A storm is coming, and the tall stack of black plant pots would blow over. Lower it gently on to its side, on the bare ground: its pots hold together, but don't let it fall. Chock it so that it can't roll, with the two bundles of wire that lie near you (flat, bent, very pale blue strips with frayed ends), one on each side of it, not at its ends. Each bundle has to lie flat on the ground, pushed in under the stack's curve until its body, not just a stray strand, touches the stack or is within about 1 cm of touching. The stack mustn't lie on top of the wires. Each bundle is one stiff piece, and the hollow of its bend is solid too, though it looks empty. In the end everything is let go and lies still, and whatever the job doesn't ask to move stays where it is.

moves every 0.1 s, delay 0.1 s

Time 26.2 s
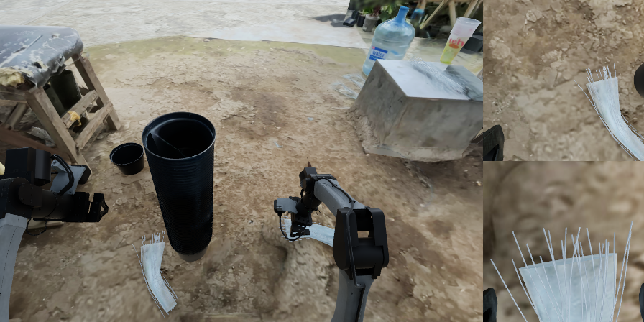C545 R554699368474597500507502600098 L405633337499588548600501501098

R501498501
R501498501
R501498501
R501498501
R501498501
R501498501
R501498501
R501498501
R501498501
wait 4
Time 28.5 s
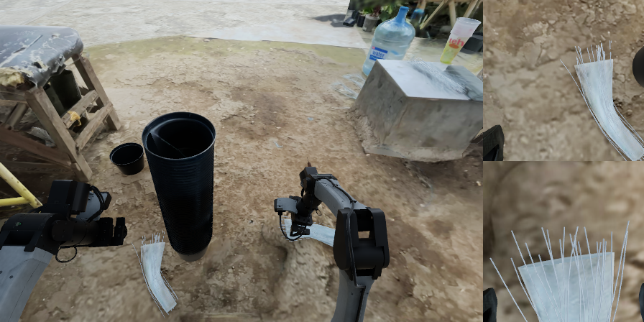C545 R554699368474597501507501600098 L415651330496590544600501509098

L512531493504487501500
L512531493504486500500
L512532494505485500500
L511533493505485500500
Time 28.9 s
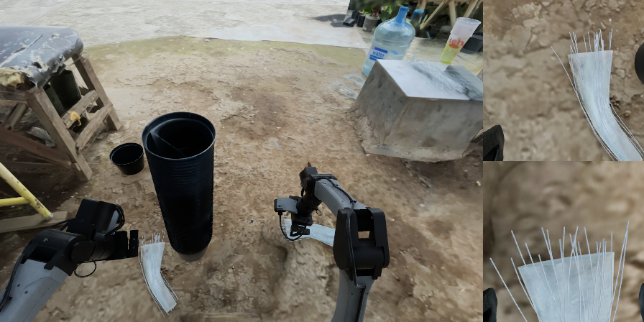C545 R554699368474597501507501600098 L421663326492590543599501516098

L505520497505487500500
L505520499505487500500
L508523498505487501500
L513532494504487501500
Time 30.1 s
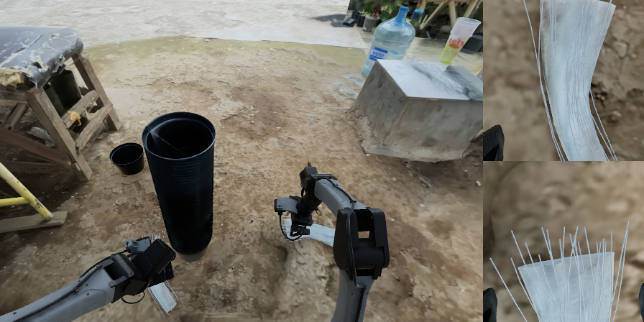C545 R554699368474597501507501600098 L437692320482589541592501538098

L499508502503494502500
L498508501502494503500
L498509500501495503500
L497509499501495504500
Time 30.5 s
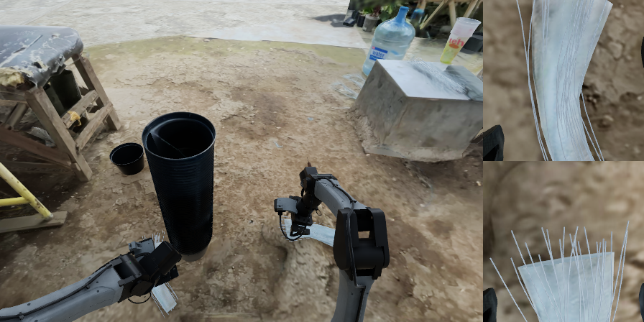C545 R554699368474597501507501600098 L439694321482589542591499542098

L497508499501495504500
L497508499501496504500
L495506499501497504500
L493503500501497504500
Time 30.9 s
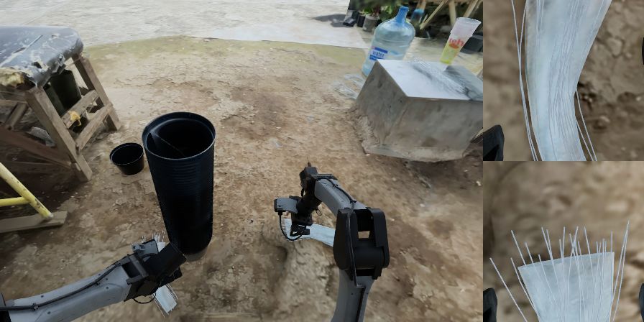C545 R554699368474597501507501600098 L441697321481589541589498545098

L492502499501498504500
L491502498501498505500
L491502498501499505500
L491502498501499505500
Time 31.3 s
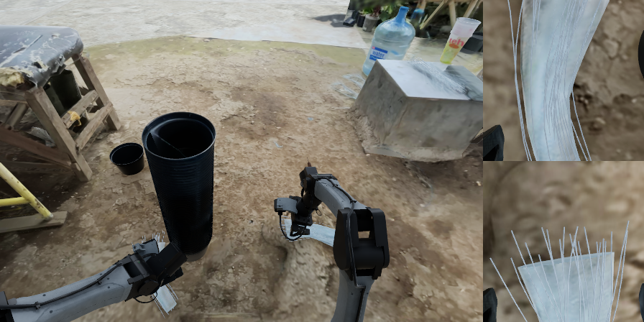C545 R554699368474597501507501600098 L442697321481589542589497546098

L492502498500499505500
L494501498500499503500
L496500498
L498500498
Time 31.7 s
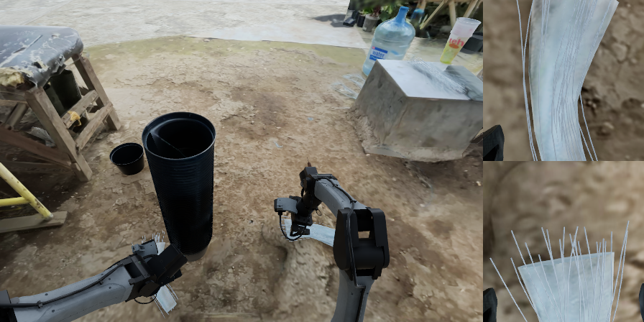C545 R554699368474597501507501600098 L440697321478588543588500547098

hold
hold
hold
hold
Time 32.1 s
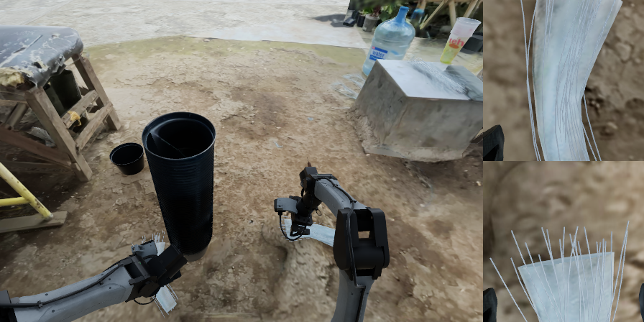C545 R554699368474597501507501600098 L439697321477588542588501547098

R501511500 L501510501
R502519499 L501518502
R502524499 L502523503
R502521500 L504517505
R501520502 L507513507502501498500
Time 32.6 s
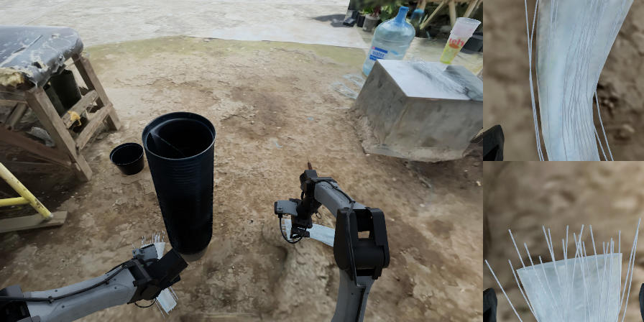C545 R555702368474597501507500600098 L438703320475588540588504547098

R501521501 L507510507502501497500
R500523499 L505511506
R500523499 L504510505
R500524498 L505510504
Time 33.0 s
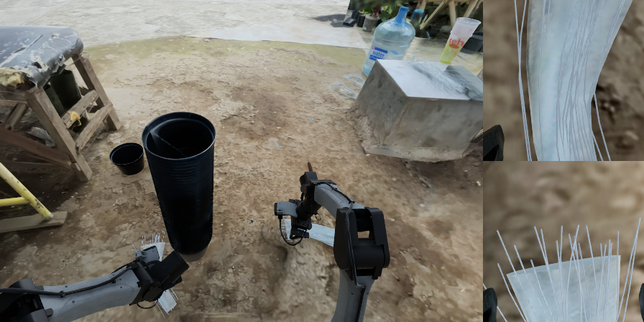C545 R555704369474597504507498600098 L439706320476588541588502547098

R500522498497500500500 L505508504
R500521497497500500500 L504508504
R500521497497500500500 L504508504
R500519497497500500500 L504506503
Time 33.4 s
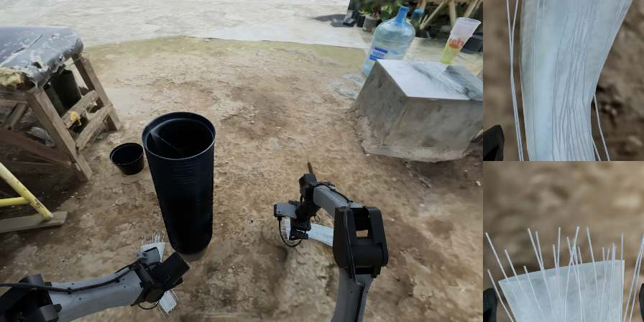C545 R555707369474596504507498600098 L439709321476588542588502547098

R500517496496500500500 L503504503
R500515496496500500500 L503502503
R500514496496500500500 L503502502
R500514496496500500500 L503502502
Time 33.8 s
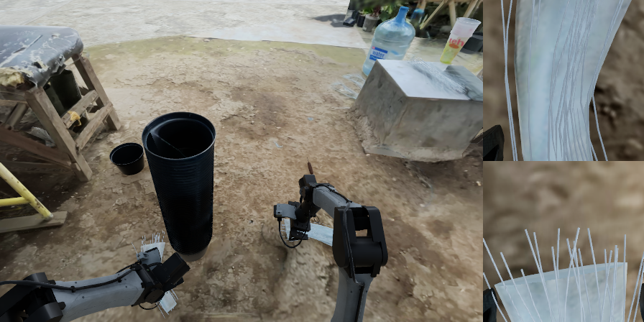C545 R555708369474596504507498600098 L439710321477588542588501547098

R500514496496500500500 L502502502
R500511497497500500500 L502502501
R500508498 L502501500
R500503499
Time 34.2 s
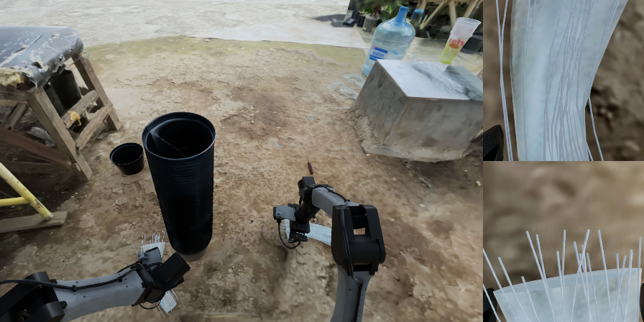C545 R555711368474597502507500600098 L440710321477587543588500547098

R500503499
R500503499
R500502499
R500502499
R500501499499501500460 L500500499499500500460
R500499499499501500460 L500499499499500500460
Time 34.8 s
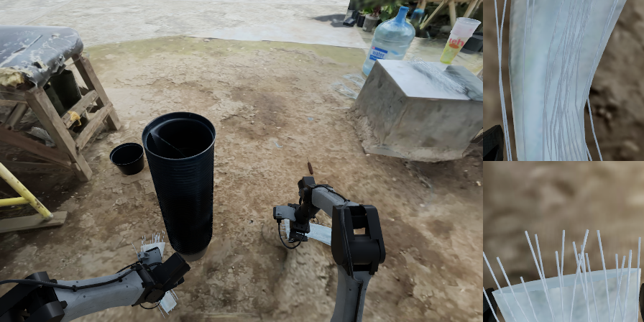C545 R555711368474597502507500600093 L440710321477587543589500546089

R500499499499500499460 L500499499499500500460
R500499499499501499460 L500499499499500500460
R500499499499501499460 L500499499499500500460
L500499499499500500460
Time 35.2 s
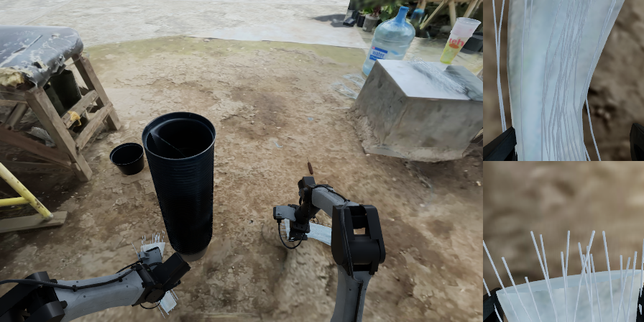C545 R555711368474597502507500600088 L440710322477587543589500546075

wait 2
R503484498499501498490 L499487502501500501490
R505470497498502497490 L498475505503499501490
R501463501498507497490 L491471507504500501490
R496457506500511497490 L486468512506501499490
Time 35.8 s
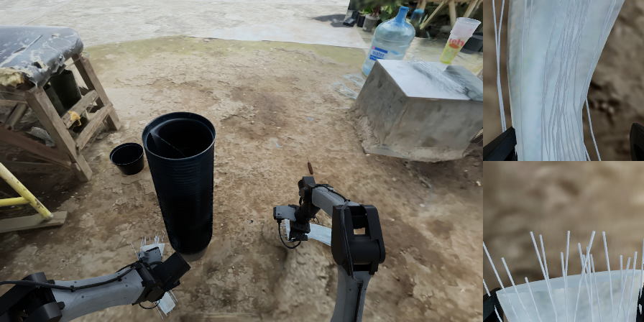C545 R555710367474597499508503600088 L439709320476589540589503545075

R491462513502518497490 L479474518508502499490
R486468515503522498490 L475480522508504500490
R482472517503525499490 L475487523507506501490
R481474520504527499490 L477490526507507501490
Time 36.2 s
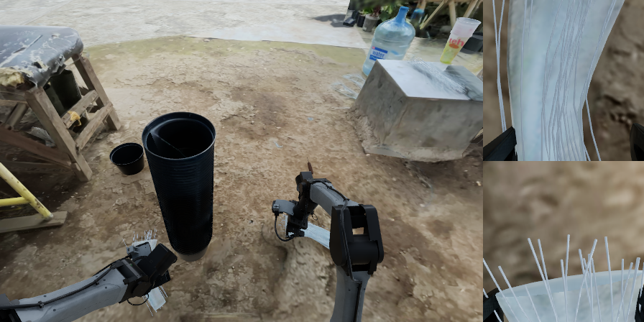C545 R553706369477597500524506597088 L432704321478589539589503545075

R482474525506529499490 L483489532509509500490
R482476527507529499490 L487487537511509499490
R482478527506530499490 L491485541512510498490
R482479527506530499490 L493484545512510498490
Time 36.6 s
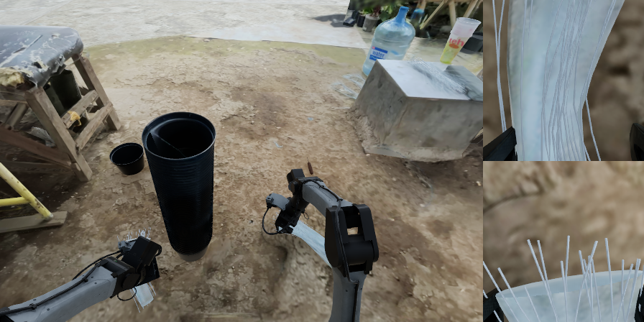C545 R547705373479598506548505588088 L424705325479591537592505539075

R482480528506530499490 L496484549512509499490
R481479527506530500490 L498484553513509499490
R481478527506530500490 L502479557515508499490
R480478527506530501490 L504476558516507498490
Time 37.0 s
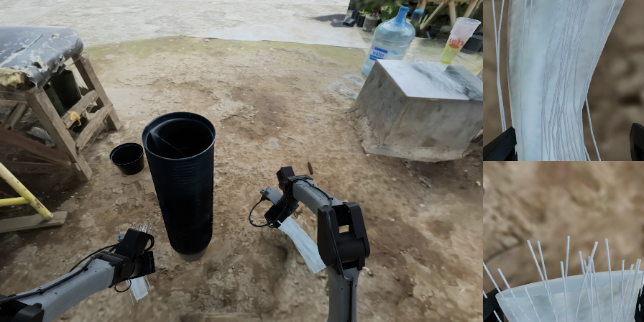C545 R541705378484598511570504571088 L420707331483592536595505532075

R480477526506529501490 L504478549516505498490
R480477525506529501490 L504480541516502498490
R482480523505527501490 L503490532514501499490
R484482520505524501490 L502499527513500499490
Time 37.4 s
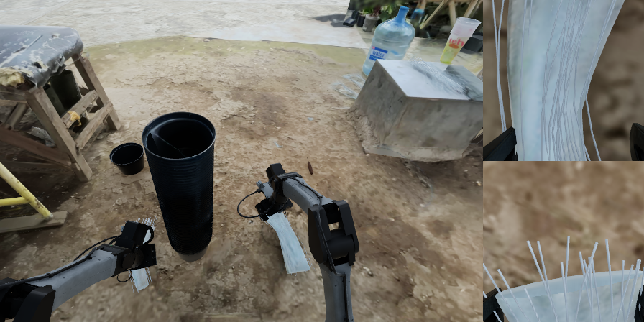C545 R536706383489598516587502550088 L421707337486591538596503526075

R489490513504517501490 L501501524512499499490
R493494508503511501490 L500502518510499499490
R494496507504506502490 L500501513508499499490
R493496508505504503490 L499501510506499499490
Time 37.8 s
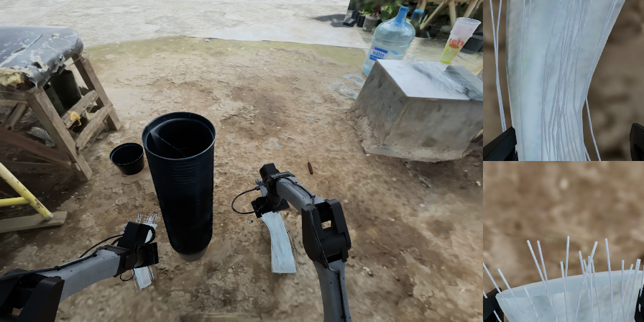C545 R534708385494598517593500535088 L421709340487590541597502526075

R492495508505503503490 L499500509505499500490
R492496510506502503490 L499500509505499500490
R491497511506501503490 L499499509505499500490
R491498512507501503490 L499499509505499500490
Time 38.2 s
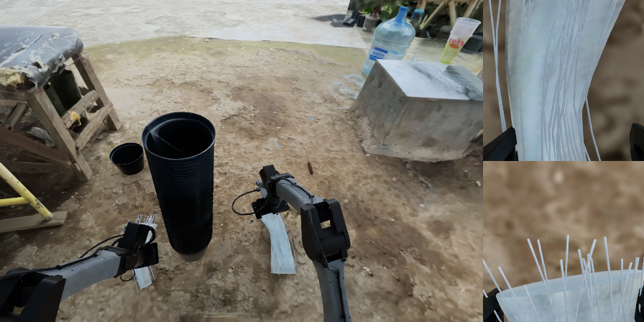C545 R534710385495599516594499534088 L421710340487590542597502526075

R491499513507501503490 L499499509505499500490
R491500513508501503490 L499499509505499500490
R490500513508500504490 L499499509505499500490
R490500513507500504490 L499499509505499500490
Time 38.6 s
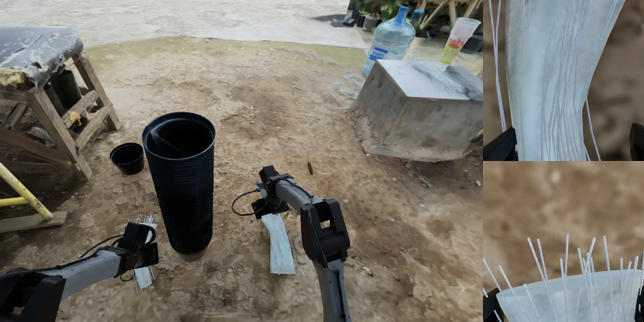C545 R534711385496598517594499533088 L421710340487590542597502526075

R490500513507500504490 L499499509505499500490
R490500513507500504490 L499499509505499500490
R490500513507500504490 L499499509505499500490
R490500513507500504490 L499499509505499500490
R490500513507500504490 L499499509505499500490
R490500513507500504490 L499499509505499500490
R494499508504500502514 L500499505503499500524
R498498503501500501511 L500498502501500500524
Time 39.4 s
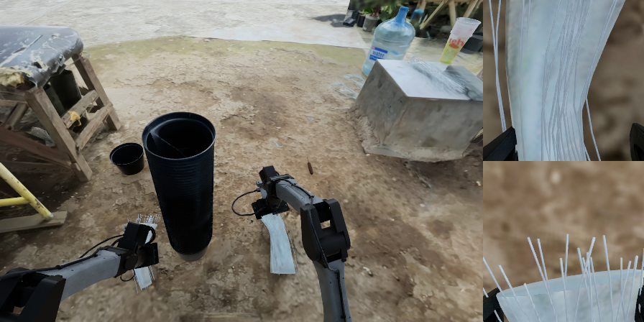C545 R534711385495598517594499533088 L421710340487590542597502526075

R498486503501500501510 L500486502501500500522
R498474501 L500474502
R497463502502500502462 L499463502502499499500
R497454504503501503461 L499455505504498498500
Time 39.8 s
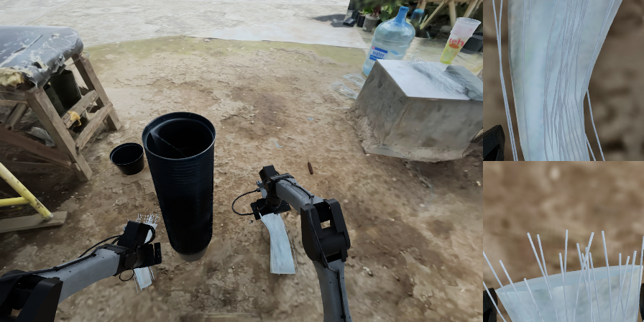C545 R535710384496599516595499532092 L422707339487591539597503525097

R499445501504503507473 L498460501502496497500
R504442494503504508500 L497469496498495496500
R504441492504505509500 L496478494497494496500
R503432493507505511500 L498481492497493494500
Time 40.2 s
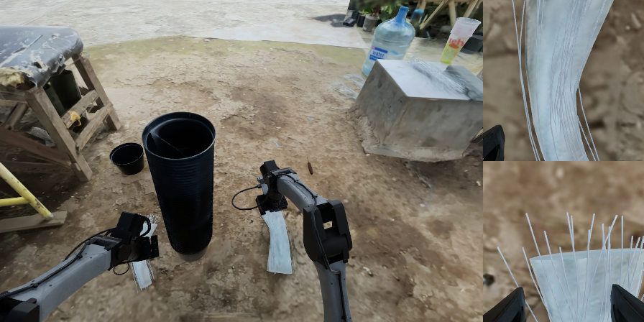C545 R535702383494599513595502530059 L422697338489592538597501525097

R500500500500500500500 L500500500500500500500
R500500500500500500500 L500500500500500500500
R500507500 L500500503
R501494502 L499499504
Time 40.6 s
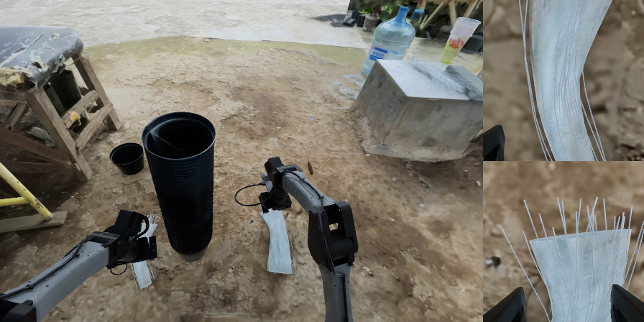C545 R536699381492599512596504527059 L422696336491594532596501526097

R498486504504499501500 L500498505503499500500
R498486505504499501500 L500497506504499500500
R498486505504499501500 L500497506504499500500
R497476497505502505500 L500497502502498498500
R496466489505504508500 L500496499500496496500
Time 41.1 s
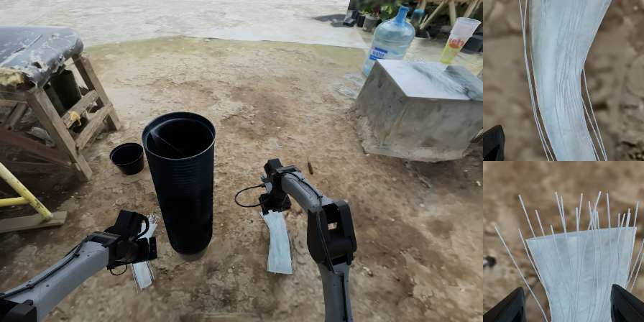C545 R536700381493599511596504527059 L422696335491594532596501526097

R495457480505506510500 L502496495499494494500
R494455477504506512500 L502495492498493493500
R493462477502506512500 L503494492498492493500
R494467474500506512500 L504492492498492493500
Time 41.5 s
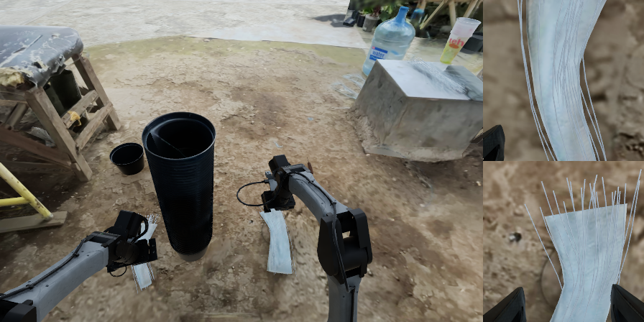C545 R536687375486597517597510524059 L423697333494596528596498529097

R495469472499507511500 L505491492498492493500
R495467469499507512500 L506490492498492492500
R496473477499506510500 L505490495500493494500
R495473477499506510500 L507490495499492493500
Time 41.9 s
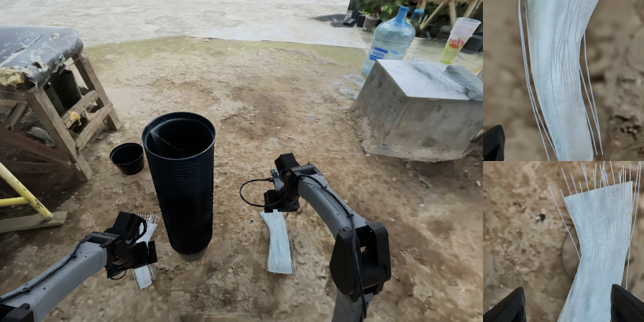C545 R535676367477595520596519518059 L424697329498597522594494534097

R495473476499507511500 L509491493498492493500
R495470470498507512500 L511491492498491492500
R496474476498506510500 L509491494499493493500
R495471477499506511500 L511491493499493493500
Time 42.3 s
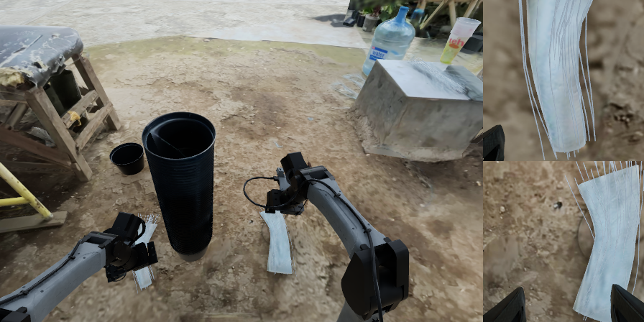C545 R534666360470593523595527513059 L426697326502598519591491540097

R495472476498506512500 L513491492498493493500
R494469472498507513500 L515491490497492492500
R495474477499506511500 L512492493498493493500
R494473476499506512500 L513492493498492493500
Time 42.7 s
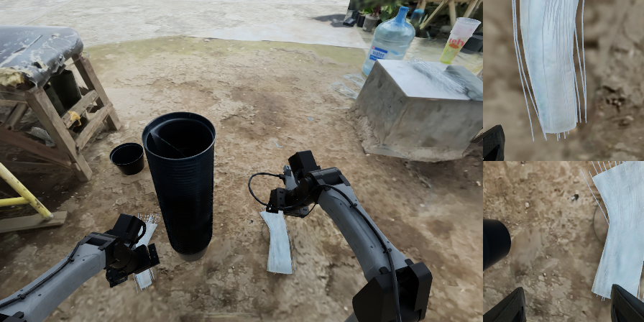C545 R533656354463589526593537508059 L429696323507599514588487545097

R494473476498507513500 L515492492497492492500
R493470473498507514500 L517492490496492491500
R493475479498506512500 L513492492497493493500
R492473479498506512500 L514493492498493493500
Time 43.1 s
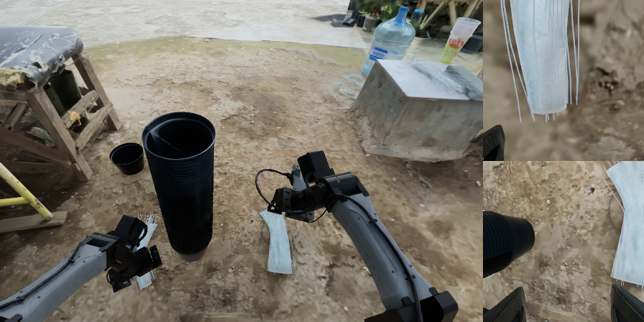C545 R532646347455584530589546502059 L432696320513599510584484551097

R491472479498506513500 L515493491497492492500
R490465477499507514500 L517494490496492491500
R491467481500506512500 L513496491496493493500
R489463481501506513500 L514498490496493493500
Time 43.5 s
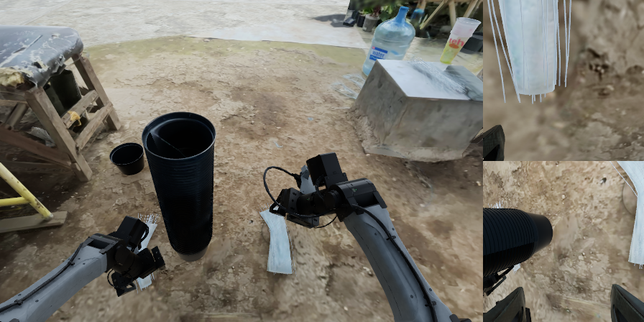C545 R532638340450580533583555494059 L436695318519598507580480556097

R486463481501506514500 L514499489496492493500
R485460479501506515500 L516500487495492492500
R488465483501505512500 L512500489495493493500
R487463484501505513500 L512500491495493493500
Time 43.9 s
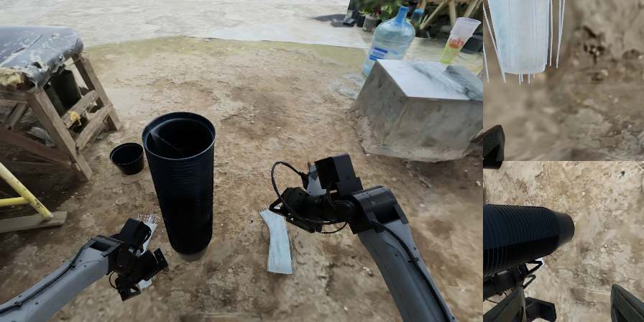C545 R529628334443573538576564490059 L440695315524597504576478561097

R485463484501506513500 L513501491496493493500
R483460482501507514500 L515503489495493493500
R487466487501506512500 L512502491496494494500
R487464489502507511500 L511502494497494494500
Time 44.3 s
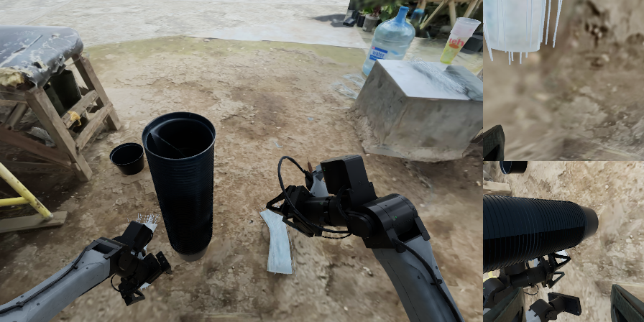C545 R525617328437566542568573487059 L444696312529596501572477566097

R485463491501508511500 L511502495497494494500
R481459490501508512500 L512504493496494493500
R486467495501508510500 L510503495497495494500
R484471499500509510500 L509504496497495495500
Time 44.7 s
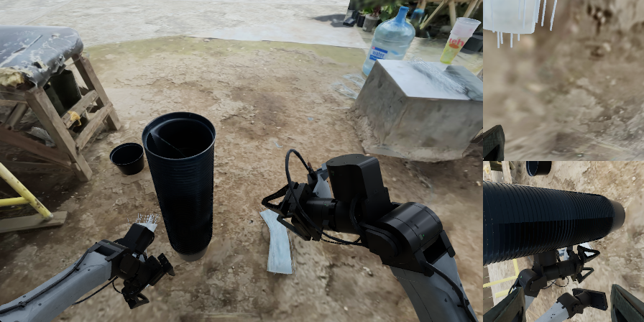C545 R520605322432557546558580486059 L446697311534594499568476570097

R480471502500510509500 L509505497497495495500
R475464501501510511500 L509507496496495494500
R481469504502509509500 L507507496496495495500
R481470508501510510500 L505504497497496497500
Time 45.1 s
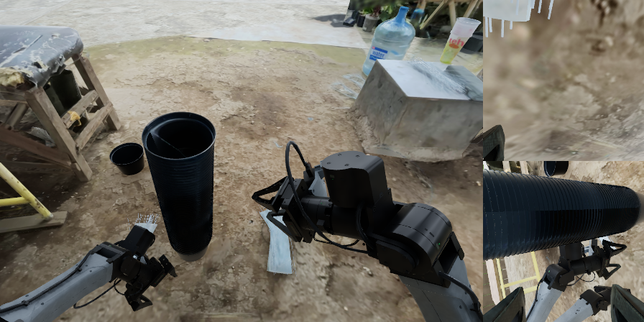C545 R514596318429552549551585483059 L448699310538592498564475573097

R477470510501511510500 L504501499499497498500
R469466509502510511500 L503501499
R469470512502510511500 L503501498
R474474515501511510500 L502501497
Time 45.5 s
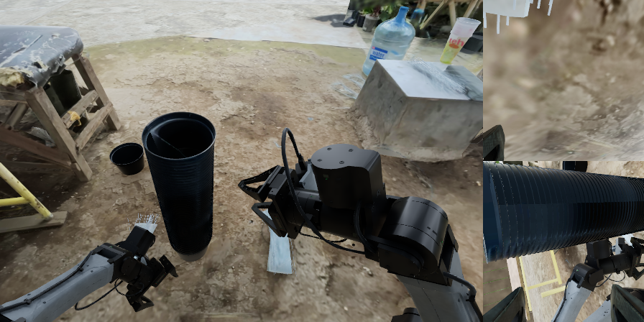C545 R506587317428545553541589481059 L449699310539592498562475574097

R478479516501510508500 L501501498
R481481514502509508500 L501500499
R486488511501507505500
R489489510501506505500
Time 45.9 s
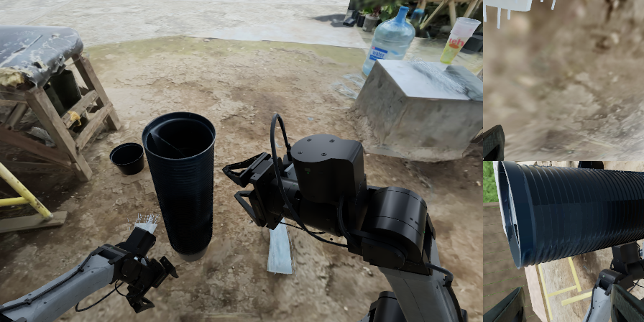C545 R499581320429539558533592479059 L449700310540592497561475575097

R490488510502505505500
R490491509501504504500
R489492509501503504500
R488492509501503504500
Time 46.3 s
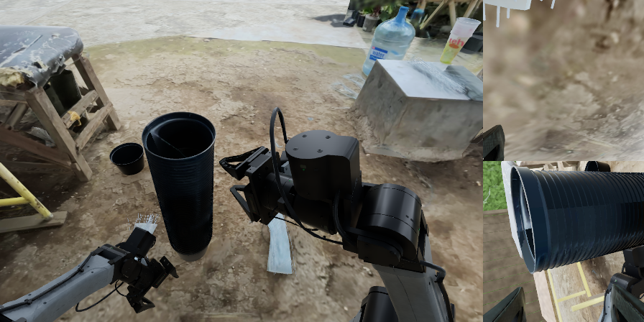C545 R497578322430536561528593478059 L449699309540592498561475575097

R488493508501503503500
R489493507501503503500
R491496506501502502500
R493500505
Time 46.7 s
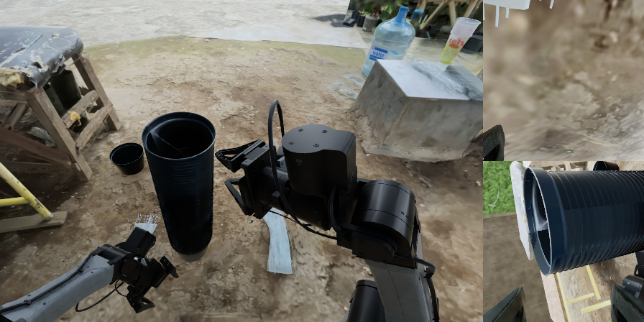C545 R495575323430533563524594478059 L449699310540592498561475575097

R494501504
R494500504
R493500504
R494498503
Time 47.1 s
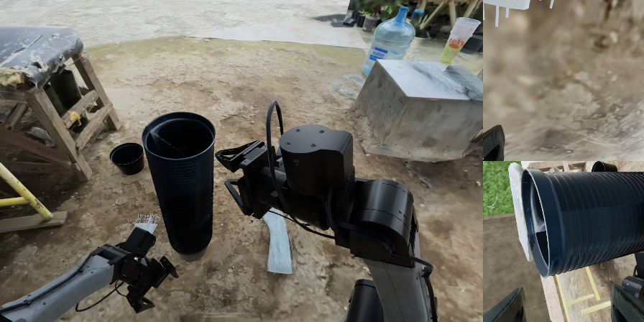C545 R495575323430534563525594477059 L449699310540592498561475575097

R494498503
R495498503
R496497503
R498496501
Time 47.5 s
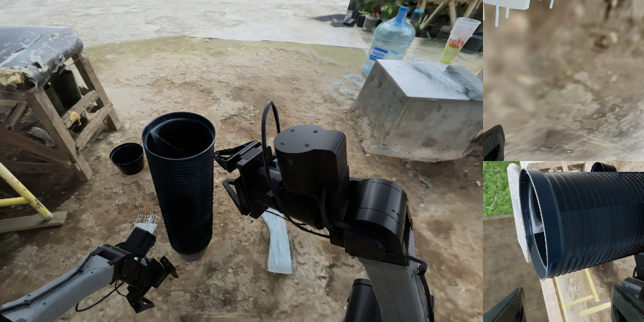C545 R494576324431534564525594477059 L449699310540592498561475575097

R499497501
hold
hold
hold
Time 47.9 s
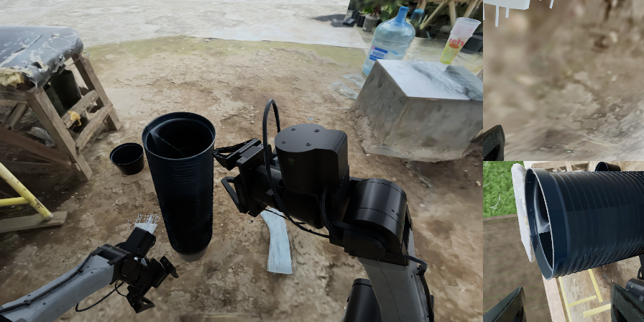C545 R494575324430532564524595478059 L449699310540592498561475575097

R492506509
R485511517499500499500
R479515524498500499500
R478511526
R484508519
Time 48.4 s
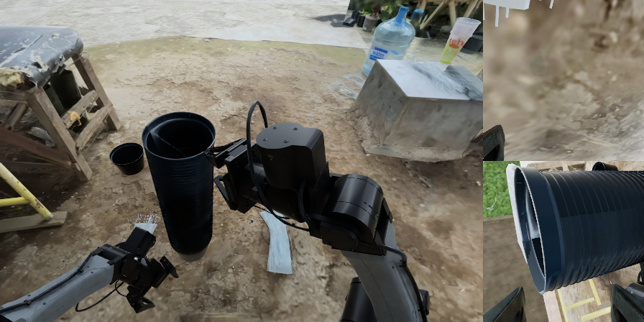C545 R489579328431534564525594477059 L449699310540592498561475575097

R484509516498498500500
R487507515
R488506515
R491507512
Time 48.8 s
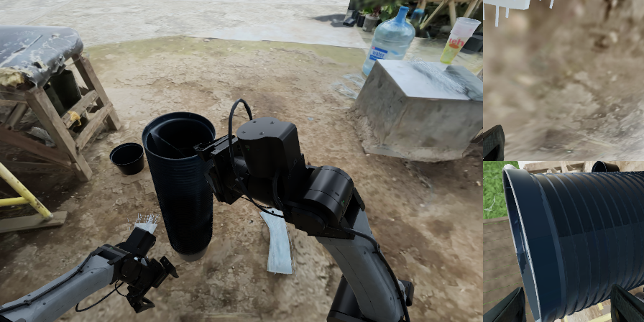C545 R483582334431535564525594475059 L449699310540592498561475575097

R495507505
R498509503
R502509500
R506497497
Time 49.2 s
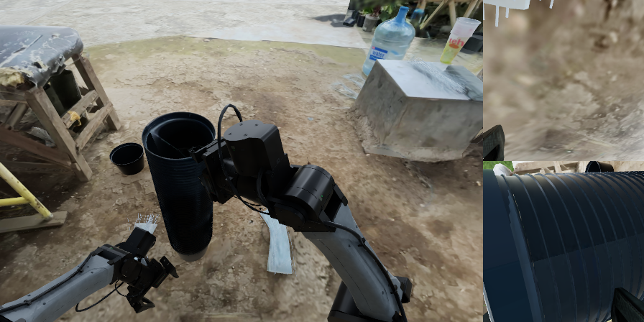C545 R480586337431537563526593474059 L449699310540592498561475575097

R508500495
R508503495
R509506494
R509507495
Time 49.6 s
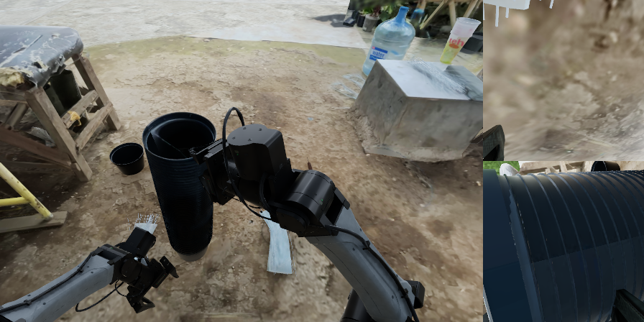C545 R481586336430534563524594476059 L449699310540592498561475575097

R507507496
R505507497498499497500
R505507497498500497500
R506507497498500497500
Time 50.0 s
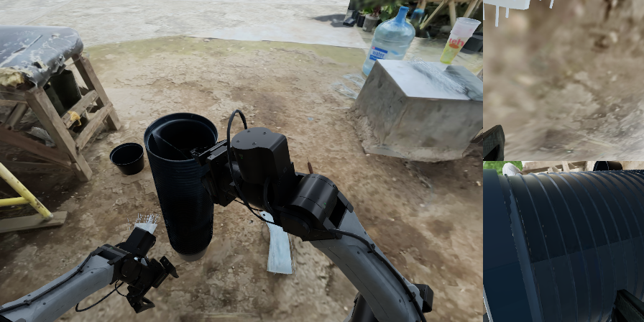C545 R481586336430532563522595476059 L449699310540592498561475575097

R506507497498500497500
R506507497498500497500
R505507498498500497500
R504507498498500497500
R502506499498500497500
